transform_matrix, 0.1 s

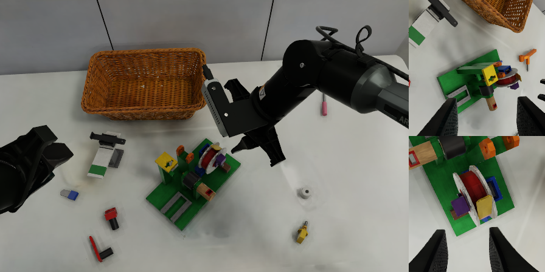R 300 -65 165, 5 40 -92, 90 38 21, 29. L 209 202 297, 61 -33 -72, 32 -73 60, 40. Camera -1 15 684, 52 -4 -85, -9 -100 0
right matrix: -0.436 0.899 0.049 0.300 0.833 0.383 0.399 -0.065 0.340 0.215 -0.916 0.165; gripper: 0.029
left matrix: 0.723 0.319 0.613 0.209 0.599 -0.731 -0.326 0.202 0.345 0.603 -0.720 0.297; gripper: 0.040

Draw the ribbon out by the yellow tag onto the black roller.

right matrix: -0.488 0.873 -0.006 0.301 0.789 0.445 0.424 -0.056 0.373 0.202 -0.905 0.165; gripper: 0.028
left matrix: 0.723 0.319 0.613 0.209 0.599 -0.730 -0.327 0.202 0.343 0.604 -0.719 0.297
